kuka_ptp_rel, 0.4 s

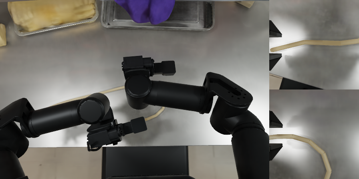R joints -55 -8 85 -90 -154 -76 -80, 384 25 48, -3 2 -100, -100 -9 3, 31. L joints -42 41 -76 -123 120 88 78, 188 116 51, 7 -2 -100, -96 -27 -6, 31. Camera 193 2 917, 18 4 -98, 0 -100 -4

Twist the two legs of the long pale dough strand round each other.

R: PTP_REL {A1 1.14, A2 0.77, A3 0.21, A4 2.88, A5 -3.33, A6 1.92, A7 4.60}
R: GRIP(28.3)
L: PTP_REL {A1 -1.72, A2 -4.39, A3 -2.84, A4 3.79, A5 -12.58, A6 -1.08, A7 -11.86}
L: GRIP(29.8)
